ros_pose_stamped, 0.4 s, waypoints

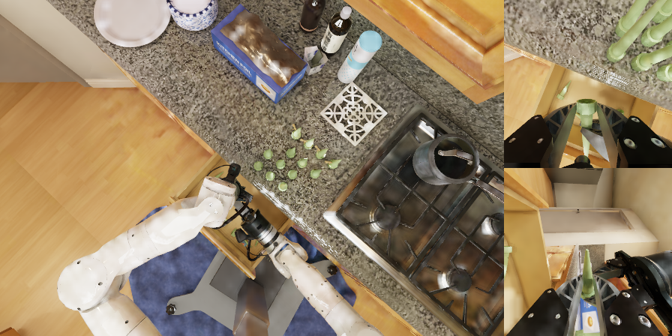R 402 326 26, 26 95 14, 0 -14 99, 16. L 426 336 32, 21 1 -98, 17 -99 3, 30. Camera 397 250 952, 13 7 -99, 51 -86 0
right_pose: {position: {x: 0.4020, y: 0.3260, z: 0.0265}, orientation: {x: 0.100, y: 0.648, z: 0.750, w: 0.088}}
right_gripper: {position: 0.0162}
left_pose: {position: {x: 0.4264, y: 0.3361, z: 0.0316}, orientation: {x: 0.991, y: 0.085, z: 0.104, w: 0.004}}
left_gripper: {position: 0.0302}

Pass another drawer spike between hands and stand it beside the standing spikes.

right_pose: {position: {x: 0.4033, y: 0.3254, z: 0.0239}, orientation: {x: 0.100, y: 0.650, z: 0.749, w: 0.088}}
right_gripper: {position: 0.0000}
left_pose: {position: {x: 0.4266, y: 0.3347, z: 0.0324}, orientation: {x: 0.991, y: 0.085, z: 0.103, w: 0.009}}
left_gripper: {position: 0.0430}
